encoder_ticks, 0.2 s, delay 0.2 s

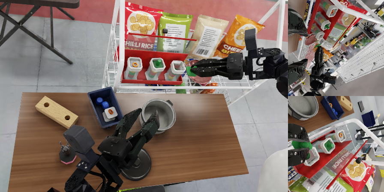R joints -36 -54 31 -98 -34 42 50, 539 -200 182, 34 70 -63, 87 -49 -7, 14. L joints -8 67 -68 -138 77 -29 12, 353 30 244, 73 -67 -8, -41 -54 73, 56. Camera 157 204 747, 42 -29 -86, -15 -96 25
1641,1432,2398,932,1659,2528,2612,14,1953,2811,1279,477,2919,1714,2186,56

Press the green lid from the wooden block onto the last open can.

1521,1457,2498,966,1763,2629,2633,0,1955,2894,1258,439,2776,1805,2289,56
